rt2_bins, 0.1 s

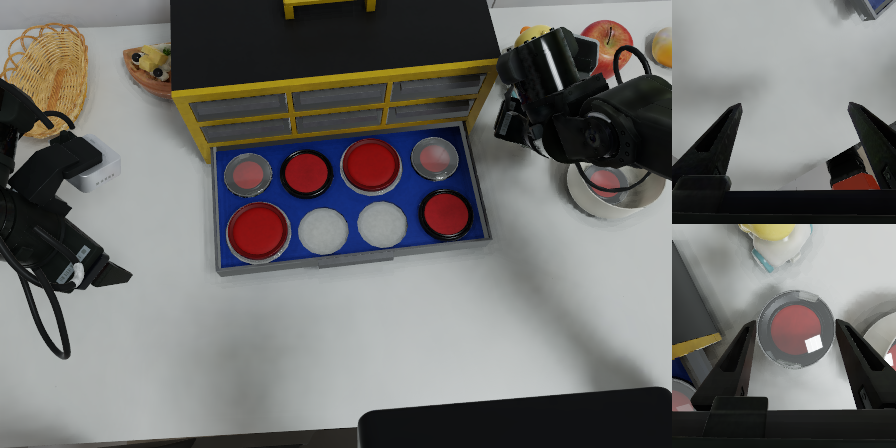R 408 -234 56, 52 -21 -82, -36 -93 1, 61. L 248 292 135, 12 -12 -99, -65 -76 2, 84. Camera 74 50 656, 34 -2 -94, -7 -100 0

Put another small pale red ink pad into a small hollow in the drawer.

0 123 135 131 128 129 134 127 128 128 128 128 128 128 23
